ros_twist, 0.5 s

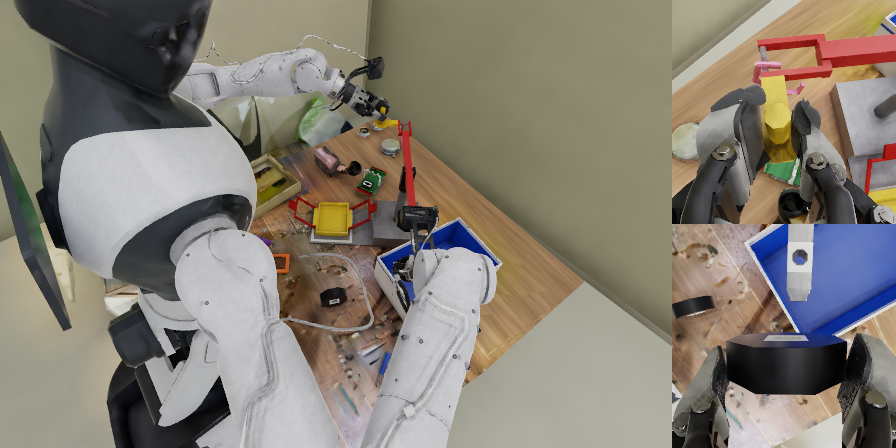R 340 -299 271, 33 43 -84, 78 -62 -1, 79. L 623 125 284, 59 -67 -45, -74 -68 4, 16. Camera -6 -477 919, 35 47 -81, 80 -60 0

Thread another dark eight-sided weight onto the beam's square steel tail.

right_twist: {linear: {x: 0.018, y: 0.011, z: 0.012}, angular: {x: -0.01, y: 0.00, z: -0.05}}
right_gripper: {position: 0.038}
left_twist: {linear: {x: 0.000, y: 0.000, z: 0.000}, angular: {x: 0.00, y: 0.00, z: 0.00}}
left_gripper: {position: 0.011}
